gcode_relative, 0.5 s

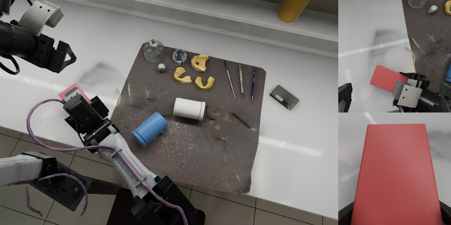R 228 347 59, 27 72 -64, 94 -35 1, 70. L 281 360 311, 48 2 -88, 2 -100 -1, 90. Camera 112 -42 761, 32 17 -93, 46 -89 0

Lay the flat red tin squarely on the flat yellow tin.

T1 G91 G1 X0.3 Y-4.5 Z-8.7 A-1.4 B0.8 C0.1 S58.0
